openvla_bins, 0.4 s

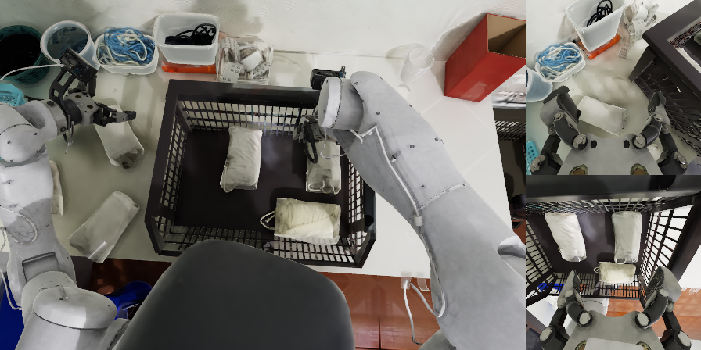R 133 -83 754, -3 8 100, 100 9 2, 120. L -353 -186 802, 51 -43 74, 78 60 -19, 120. Camera 923, 0 -29 -96

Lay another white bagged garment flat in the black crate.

172 123 115 123 131 128 255 128 128 128 128 128 128 255
